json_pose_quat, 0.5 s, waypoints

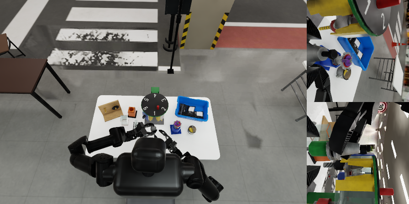R 344 -53 199, 71 70 0, 70 -71 -1, 50. L 372 -26 241, 45 -79 -43, -87 -50 1, 48. Camera -106 -16 1473, 51 0 -86, 2 -100 1
{"right": {"position": [0.344, -0.053, 0.199], "rotation": [0.270, -0.654, -0.266, -0.654], "gripper": 0.050}, "left": {"position": [0.372, -0.026, 0.241], "rotation": [0.270, 0.732, -0.422, 0.462], "gripper": 0.048}}

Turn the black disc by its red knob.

{"right": {"position": [0.387, -0.085, 0.305], "rotation": [0.270, -0.694, -0.325, -0.583]}, "left": {"position": [0.396, 0.064, 0.236], "rotation": [0.231, 0.764, -0.363, 0.480], "gripper": 0.036}}
